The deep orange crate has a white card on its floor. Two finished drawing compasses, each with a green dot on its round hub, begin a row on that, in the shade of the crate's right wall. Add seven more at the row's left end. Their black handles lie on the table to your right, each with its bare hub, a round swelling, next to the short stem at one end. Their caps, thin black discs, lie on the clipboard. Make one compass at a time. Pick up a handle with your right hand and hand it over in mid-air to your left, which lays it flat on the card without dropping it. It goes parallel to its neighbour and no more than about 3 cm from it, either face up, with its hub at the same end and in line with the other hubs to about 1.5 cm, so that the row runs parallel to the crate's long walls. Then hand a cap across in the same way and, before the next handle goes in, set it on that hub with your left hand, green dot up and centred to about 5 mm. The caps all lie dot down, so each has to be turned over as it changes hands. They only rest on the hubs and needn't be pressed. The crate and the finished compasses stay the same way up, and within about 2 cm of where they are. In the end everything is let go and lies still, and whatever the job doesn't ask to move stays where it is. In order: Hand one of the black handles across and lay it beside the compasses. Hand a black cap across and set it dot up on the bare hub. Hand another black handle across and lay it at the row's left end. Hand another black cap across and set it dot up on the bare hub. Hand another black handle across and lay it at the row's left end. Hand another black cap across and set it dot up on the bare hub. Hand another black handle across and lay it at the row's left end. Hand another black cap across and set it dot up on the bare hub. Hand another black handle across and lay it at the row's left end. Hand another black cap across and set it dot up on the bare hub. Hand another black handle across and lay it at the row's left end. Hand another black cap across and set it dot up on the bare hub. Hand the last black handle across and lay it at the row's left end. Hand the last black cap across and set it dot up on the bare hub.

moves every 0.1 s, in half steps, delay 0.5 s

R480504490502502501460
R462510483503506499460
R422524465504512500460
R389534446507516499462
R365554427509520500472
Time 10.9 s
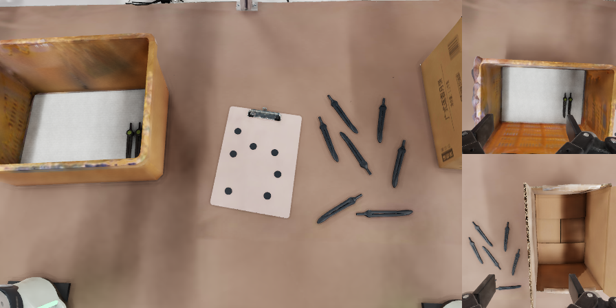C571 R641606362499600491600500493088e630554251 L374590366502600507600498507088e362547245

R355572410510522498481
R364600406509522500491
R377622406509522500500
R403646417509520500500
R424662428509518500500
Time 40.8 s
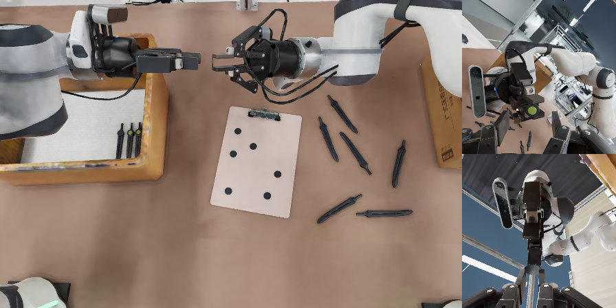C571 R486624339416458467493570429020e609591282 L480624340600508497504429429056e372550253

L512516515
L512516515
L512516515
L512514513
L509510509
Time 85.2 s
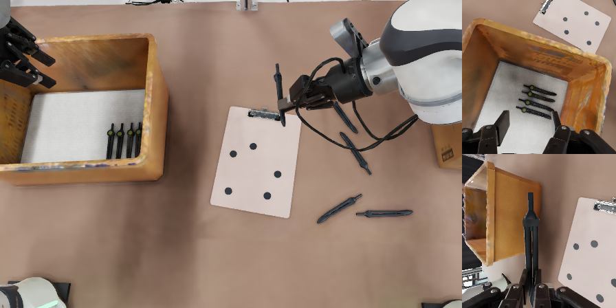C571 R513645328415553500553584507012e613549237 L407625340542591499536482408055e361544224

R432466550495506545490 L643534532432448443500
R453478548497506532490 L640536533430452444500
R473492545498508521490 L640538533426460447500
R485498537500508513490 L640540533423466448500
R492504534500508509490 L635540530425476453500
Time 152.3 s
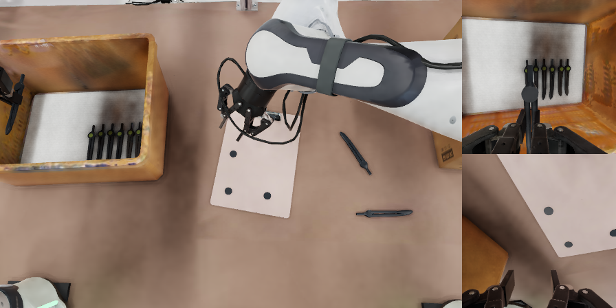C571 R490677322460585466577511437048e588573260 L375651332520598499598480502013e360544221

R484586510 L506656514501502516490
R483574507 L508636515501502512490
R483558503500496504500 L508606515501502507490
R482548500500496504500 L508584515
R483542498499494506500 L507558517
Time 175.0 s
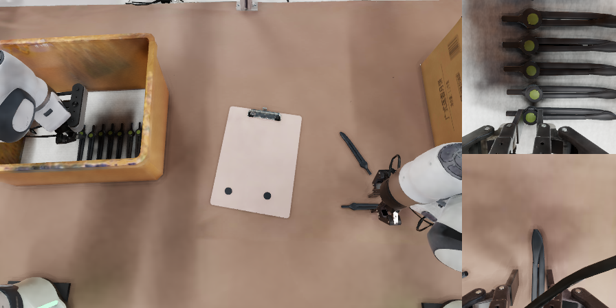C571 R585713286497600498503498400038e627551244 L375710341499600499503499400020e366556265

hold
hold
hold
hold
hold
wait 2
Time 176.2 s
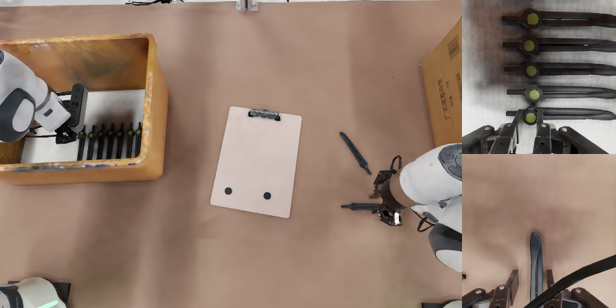C571 R586714285498600498503498400038e626551244 L375710341499600499503499400020e366556265

R501496498502502501500
R505494498502504501500
R512494495503506499500
R514496494503508499500
R515498492501510498500
R515500492501508498500
R511500496501506498500
R505500498
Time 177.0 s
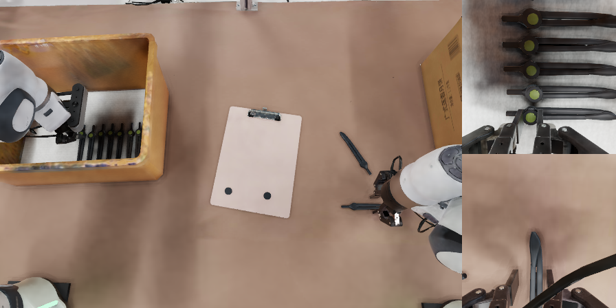C571 R587713285498600499502499400038e626550243 L375710341499600499503499400020e366556265

hold
hold
hold
hold
hold
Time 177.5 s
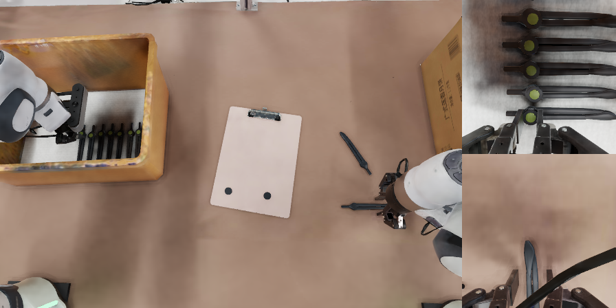C571 R589713284500600499498499400038e625549241 L375710341499600499503499400020e366556265

hold
R498500499499500502462 L500500500500500500514
R498502499499498502462 L500500500500500500513
R500502500500498500465 L500500500500500500513
R500504500500498500475 L500500500500500500506
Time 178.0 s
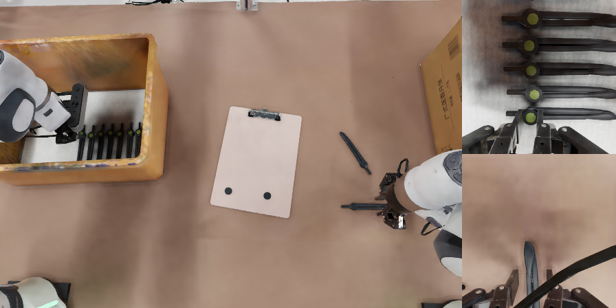C571 R589713284500600500498500400038e625549241 L375710341499600499503499400020e366556265

R500504500500500500484
R498504499499500502488
R496494503498500499488 L500482500
R495482504497500496488 L500464500
R495472506499500493490 L501438498
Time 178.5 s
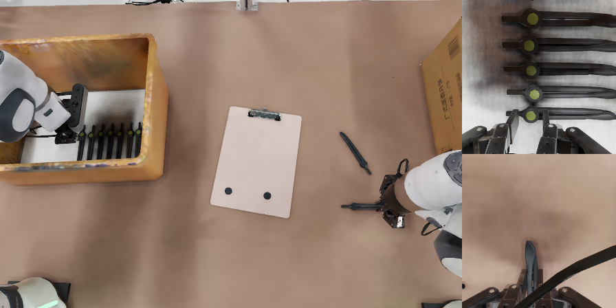C571 R589713284500600500499500400012e625549241 L375710341499600499503499400033e365556265

R503464508499498488490 L499418493
R512460508498498486490 L498386490
R516460508499496484490 L497364487496500498500
R519458507499496484490 L498342486496500495523
R518458505498494486490 L498330486497500492523
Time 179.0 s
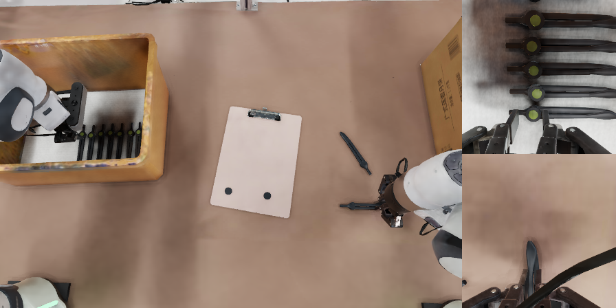C571 R586712285498600500497500400012e623549238 L375707342500600501503501400033e365554262

R509440505498494490490 L500324487497500485520
R497422505497494492490 L504324488497500480510
R474386516498494499490 L505328489495500475500
R455354527500494504490 L508330493496500473500
R419342540500494522490 L518332496496500469500
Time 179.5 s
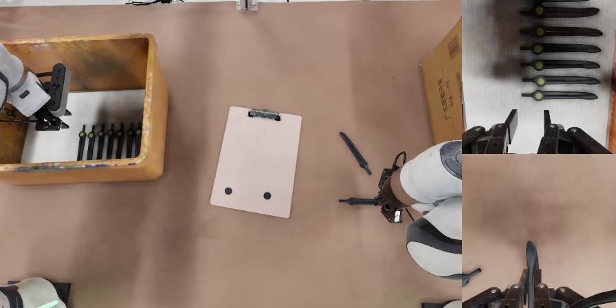C571 R587705287504600500496501400012e614546225 L374684343500600501502501400045e363548247

R393340547499494538490 L528334498496502464500
R368362547496490561490 L556342500495502457500
R354386549494486578490 L580350501494504450500
R345406549494482591490 L615376503493504443500
R340418549495480598490 L641400505494506436500
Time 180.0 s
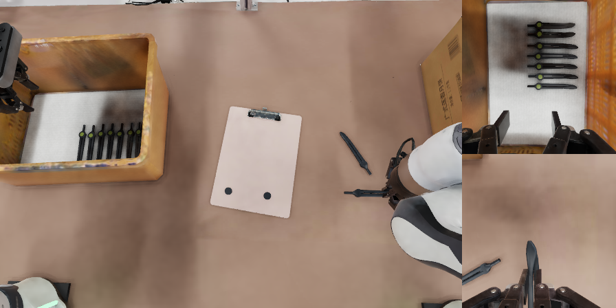C571 R582684293502600503496503400012e609546204 L373649341515599501503501400055e359544228

R333426554496480601490 L664434505494506436500
R328428560498480600490 L673458505494506436500
R323428574500484597490 L677478505495506439500
R320426585500488592490 L677492505495504439500
R315428599497494586490 L674500506495502439500
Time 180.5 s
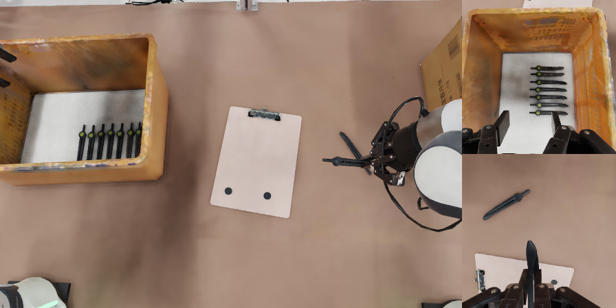C571 R560663302460591506498506400012e614546199 L386626340542591501502500400055e358544222

R312430609495498580490 L673504509497500440500
R308432618492500577490 L672504511498500443500
R307434624490500573490 L673504512498500443500
R318438620489500571490 L673504514498498443500
R329442615491500567490 L674504515498498443500
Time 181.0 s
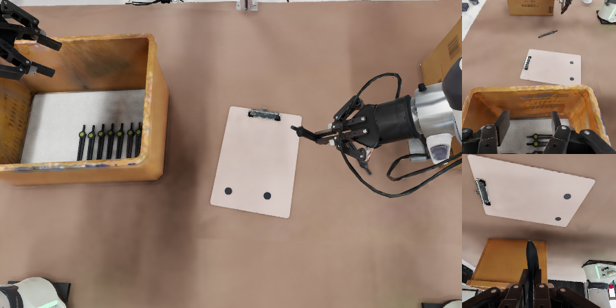C571 R528647314414551504500507400012e617546220 L421619339576564498498499400055e359544226

R359450601493500562490 L667506516498498447500
R383456589496502556490 L661506515499498450500
R415464571498502544490 L643502514499500459500
R440470557500502536490 L628498518498500468500
R463476542500502527490 L604496521497500479500
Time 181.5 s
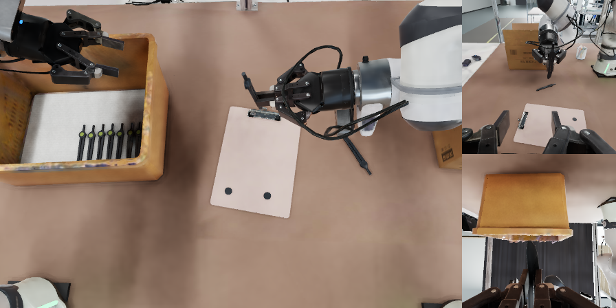C571 R500636329402518503498502400012e614552243 L450619339594535497497500400055e363545235

R477478531501502521490 L587494522496500487500
R487482525501504516490 L571494520496500491500
R489482521500504513490 L562496520496500494500
R491484518500504513490 L554498521
R492486516500502513490 L550502521
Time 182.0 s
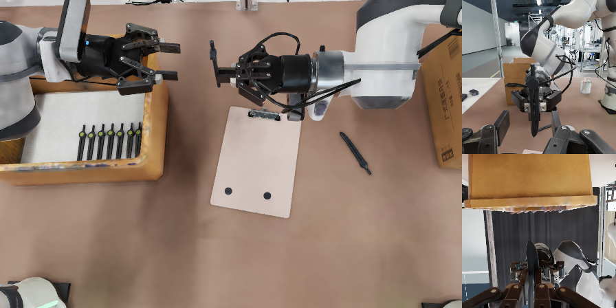C571 R485632338400497502498499400012e610562260 L475621338599512497497501400055e370548246

R495490515499502511490 L541502521
R498496513501502507490 L533502519
R500498509 L527502518
R501498503 L524502519
L524502519
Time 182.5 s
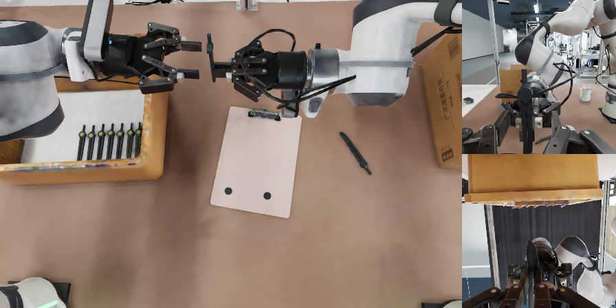C571 R484630339400494502498499400012e610564262 L481620338599510496495501400055e373549249

R503496499 L525502517
R503498499 L522502514
L515504510
R504500497 L508502506
R502500496 L500500504
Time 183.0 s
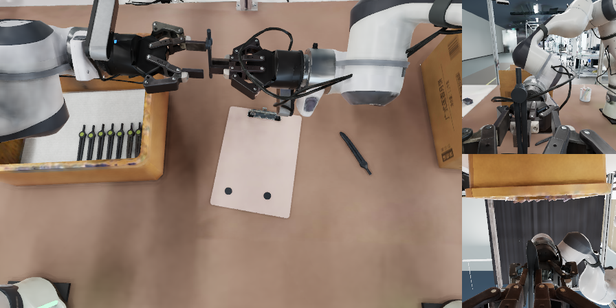C571 R483630341401490503497500400012e610565264 L483620339599509496496500400055e374550250

R502500496
R502500496 L496496498
R502500496 L496496498
R502500496 L496496498
R502500496 L496496498500498500460
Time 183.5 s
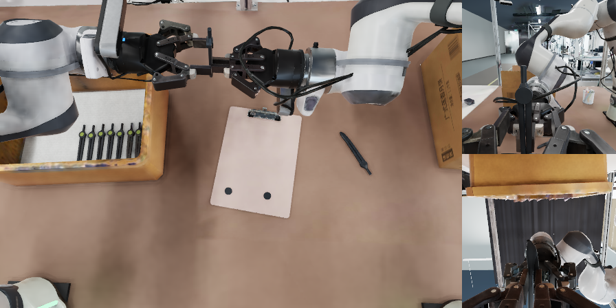C571 R483629342401490503497500400012e610565264 L486621340600509497497500400055e375551252

R502500496 L495496497500498500460
R502500496 L495496497500500500460
R502500496 L496496495500500500460
R502502496 L496498495500500500468
R502502496 L496498495500500500478
R504502500 L497498492500502500487
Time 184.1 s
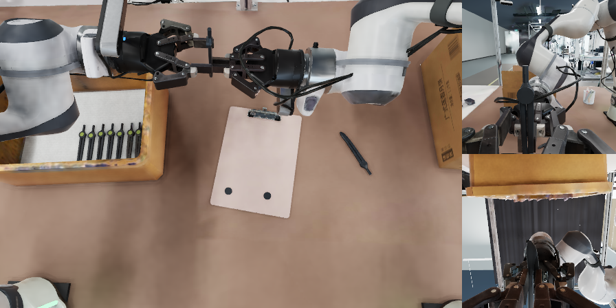C571 R483629341401490503497500400012e610565264 L486621341600509497497500400037e375551252

R504504500 L497500492500502500487
R504504500 L497500492500502500487
R504504500 L497502492
R504504502 L497502492
R504504502 L496500494
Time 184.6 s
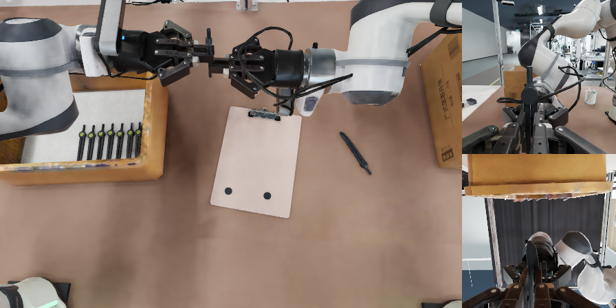C571 R483629341401490503497500400012e610565263 L486621341600509498498500400013e375550252

R503504504 L498500495
R503502504 L498500495
R504502505 L497500496
R504502505 L497500496
R504504502498500499526 L497500496
R501504498498500499526 L497500496
R502504501498500499525
R497502496500498500517
R505500494500498500508 L477498506499500502490
R514500489 L457498510
R528510481505496494510 L429498507488498510490
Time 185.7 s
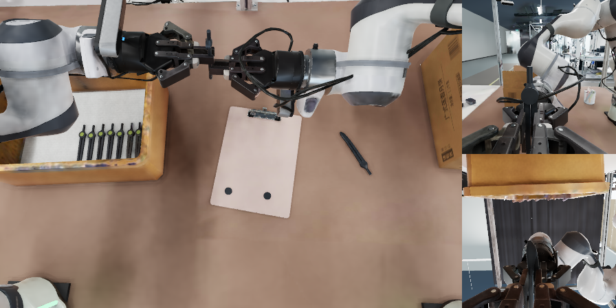C571 R483630341400491503497500400021e610565263 L486621340600509497497500400013e375550251

R535516471510496489510 L411496502480496517490
R530530455521494481508 L381494496466492532490
R523542442530494472500 L358492488455488540490
R515562431543488464500 L336490488448482550490
R511574425554484456500 L322492488445476555490
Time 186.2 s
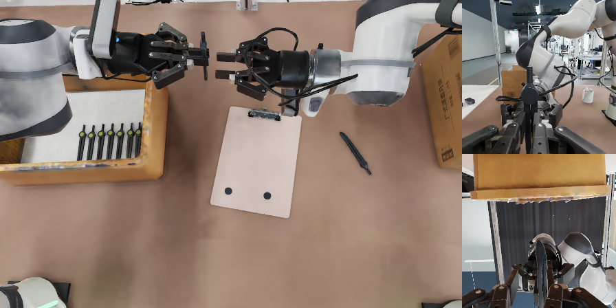C571 R488632342400493504496500400044e611563262 L479621340599512497497498400013e371549248

R508584423558474453500 L317492490445468560490
R507588420558466451500 L317494490445464560490
R509586421550460449500 L320494492449458560490
R511584420544458448500 L322496492450456558490
R515576418532458447500 L323494491453454557490
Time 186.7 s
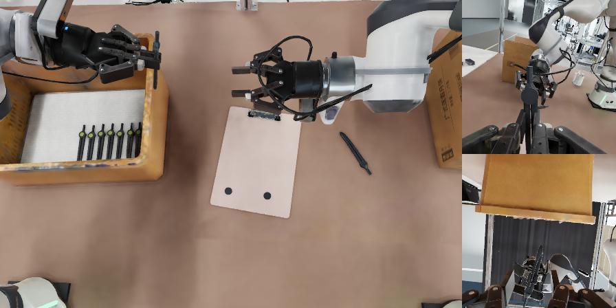C571 R494642334400509501501518402048e612560258 L453621338594535494504473404013e364546238

R519570413524462445500 L323492491456452556490
R527564408511468443500 L323496495460448556490
R530558405505474442500 L324498498462444557490
R534554403499478441500 L333526502466442557490
R536550402496482442500 L344550506471440557490
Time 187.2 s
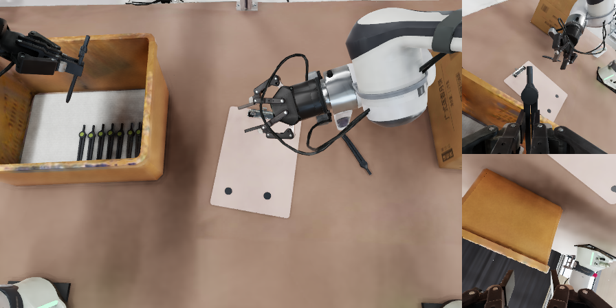C571 R500661319413547484538541417048e610557252 L412622335570571497546452425013e358544221

R534558407493482443500 L379594508477444554490
R532568411492482444500 L410630510484448548490
R518588429492482453500 L451662518491458540490
R509606442491482464500 L478682520495466531490
R496614464493488478500 L498688521498472526490
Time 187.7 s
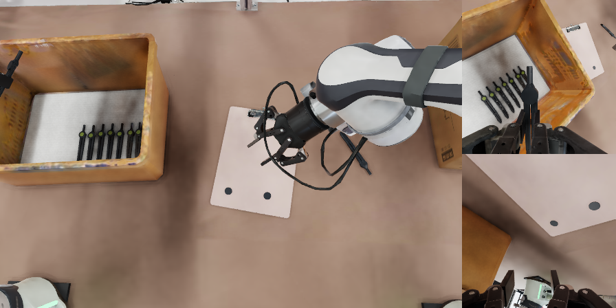C571 R507672304438573472562525426048e607555247 L379626331542591498581461456013e358544215

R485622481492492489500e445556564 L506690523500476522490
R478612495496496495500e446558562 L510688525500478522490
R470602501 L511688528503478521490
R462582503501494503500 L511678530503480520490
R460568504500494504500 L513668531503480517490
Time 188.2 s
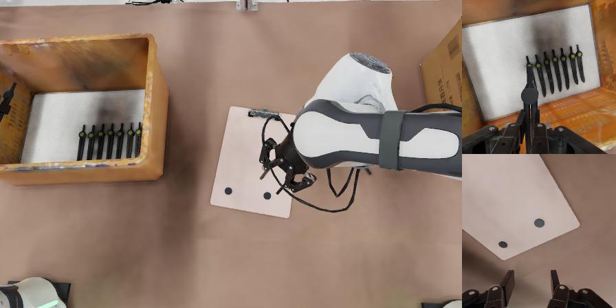C571 R515689291465586464573502432048e603556248 L366659329516599498598484485013e360544222

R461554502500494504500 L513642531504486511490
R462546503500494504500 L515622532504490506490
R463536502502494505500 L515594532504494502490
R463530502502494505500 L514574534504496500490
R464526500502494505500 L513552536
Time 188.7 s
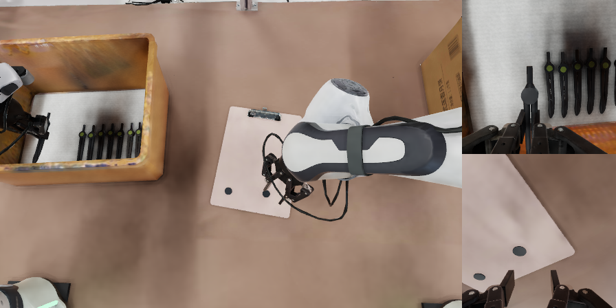C571 R517704290468587463573498432048e599562254 L366689328503600498600497497013e360546239

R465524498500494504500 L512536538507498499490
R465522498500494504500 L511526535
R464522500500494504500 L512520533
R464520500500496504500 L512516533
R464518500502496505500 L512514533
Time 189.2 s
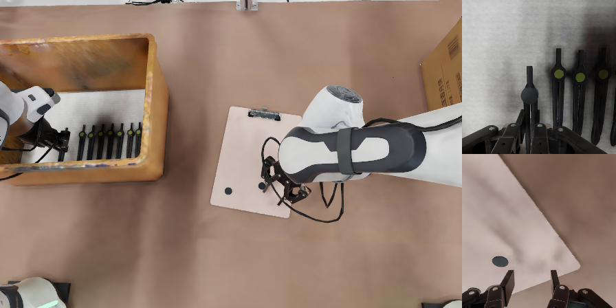C571 R517709290468587463573498432048e597565258 L367707328500600497600500502013e360551256

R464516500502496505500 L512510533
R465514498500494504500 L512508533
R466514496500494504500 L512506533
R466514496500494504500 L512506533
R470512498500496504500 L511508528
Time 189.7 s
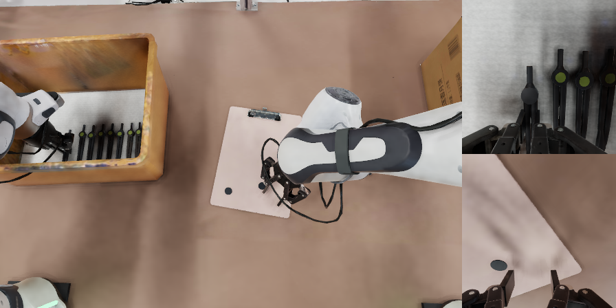C571 R517710290468587463573498432048e596566259 L367710328500600498600500502013e360553259

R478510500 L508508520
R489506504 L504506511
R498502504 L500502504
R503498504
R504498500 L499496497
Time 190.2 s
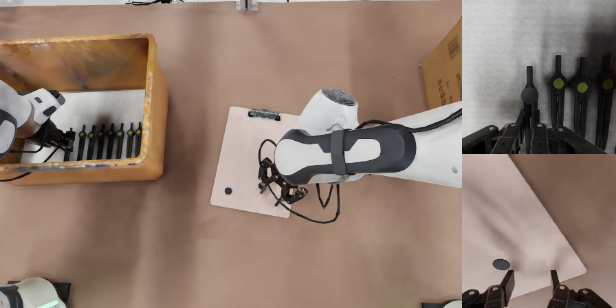C571 R514712290467587462575499434048e595567259 L368711331500600500600500502013e360553261

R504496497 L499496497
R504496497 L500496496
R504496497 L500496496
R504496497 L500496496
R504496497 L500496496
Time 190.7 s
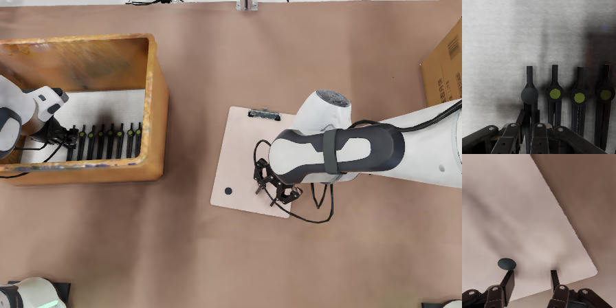C571 R512713291467587462575500434048e594569260 L368712333500600500600500502013e360554263

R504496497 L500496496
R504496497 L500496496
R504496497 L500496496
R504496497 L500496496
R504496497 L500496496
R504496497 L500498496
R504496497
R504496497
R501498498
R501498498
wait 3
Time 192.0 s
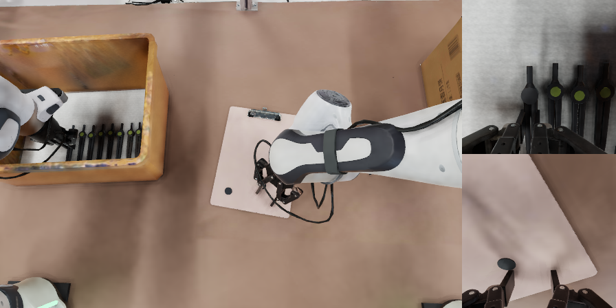C571 R513712290467587462575500434048e594568260 L368711332500600500600500502013e360554262

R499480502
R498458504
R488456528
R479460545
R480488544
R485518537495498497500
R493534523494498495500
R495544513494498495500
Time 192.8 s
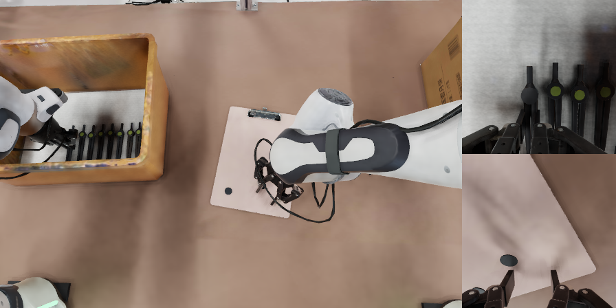C571 R512709292466587464575502434048e594568259 L368711332500600500600500502013e360554262

R495542509494496495500
R495536509496496495500
R495528511
R496524512
R495520513
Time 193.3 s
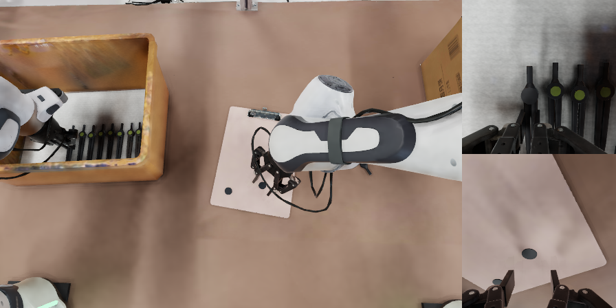C571 R510708296465586464574502433048e595568259 L368711332500600500600500502013e360554262

R495518513
R495518513
R496518512
R495516509
R495512504
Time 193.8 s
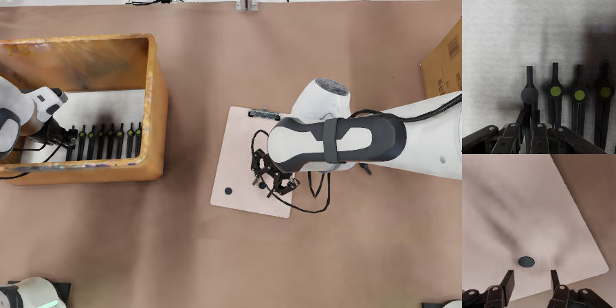C571 R510710296465586463574501433048e594570261 L368711332500600500600500502013e360554262

R497506501
hold
R499496497
R500496496
R500496496
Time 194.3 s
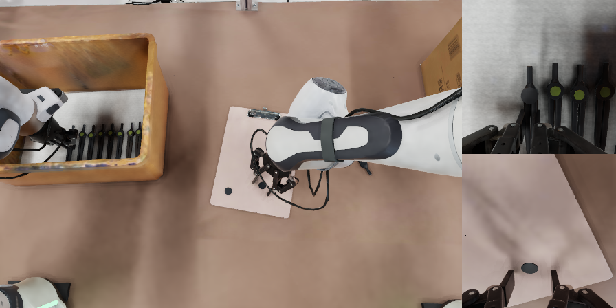C571 R510712298467587463575500434048e593571262 L368711332500600500600500502013e360554262

R502496496
R503496499
R504496500
R504496500
R504496500
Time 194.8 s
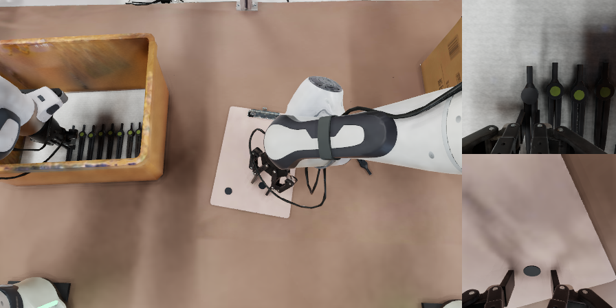C571 R509712298467586462575499434048e593572263 L368711332500600500600500502013e360554262

R503496499
R503496499
R503496499
R504498497
R504498497
R504500497
R503500495
R502500496
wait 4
R500504500500500500460 L499500502498500499514
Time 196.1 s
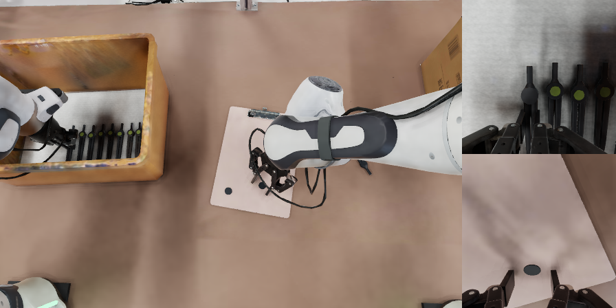C571 R510712298467587462575499434048e592572263 L368711332500600500600500502013e360554262

R500508500500502500460 L499500502498500499508
R500508500500502500460 L499500502498500499508
R499508502500502500464
R499508502500502500473
R499508502500502500480
R499486502500502500480 L500478496
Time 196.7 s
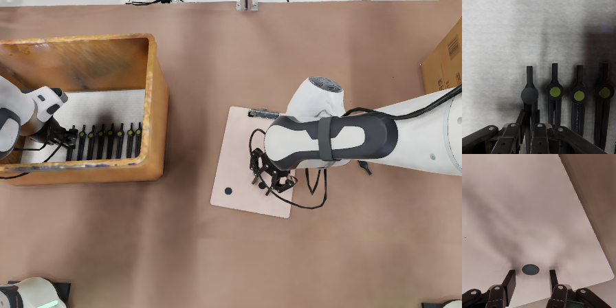C571 R510712297467587462575499434036e593572263 L368711332500600500600500502021e360554262

R499464502500502500480 L501456498
R498418504500500504490 L501420498
R498376504501500507490 L499390497
R494336512500504518490 L496348494
R491312518500506527490 L496318491503504499500
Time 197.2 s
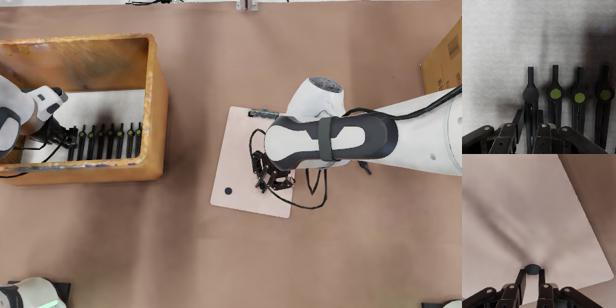C571 R510712298467587462575499434020e593570261 L368711333500600499600500503021e360553260

R485304529500516545490 L495298488504508493535
R484306537501522559490 L494290486505510487535
R484326545499532572490 L493292483504512479532
R484346550497538577490 L490296484503514477522
R480368557495534580490 L496302487504516471513
